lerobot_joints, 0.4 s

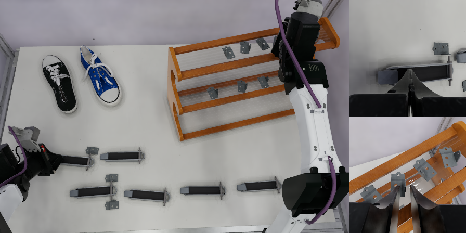R joints -1 109 116 -32 17 8, 547 -360 319, 86 -31 -41, -33 -94 0, 18. L joints 23 84 30 6 40 5, 313 326 34, 72 -39 -57, -14 -89 43, 0. Camera 7 2 1003, 41 -5 -91, -4 -100 4
{"right_j1.pos": -1.2, "right_j2.pos": 109.4, "right_j3.pos": 116.3, "right_j4.pos": -31.7, "right_j5.pos": 16.9, "right_j6.pos": 7.7, "right_grip.pos": 19, "left_j1.pos": 23.4, "left_j2.pos": 84.5, "left_j3.pos": 29.9, "left_j4.pos": 5.8, "left_j5.pos": 39.9, "left_j6.pos": 5.3, "left_grip.pos": 0}

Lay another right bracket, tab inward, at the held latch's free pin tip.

{"right_j1.pos": -1.2, "right_j2.pos": 110.0, "right_j3.pos": 118.2, "right_j4.pos": -33.4, "right_j5.pos": 16.9, "right_j6.pos": 7.7, "right_grip.pos": 0, "left_j1.pos": 23.2, "left_j2.pos": 85.0, "left_j3.pos": 29.6, "left_j4.pos": 4.4, "left_j5.pos": 38.7, "left_j6.pos": 5.4, "left_grip.pos": 0}
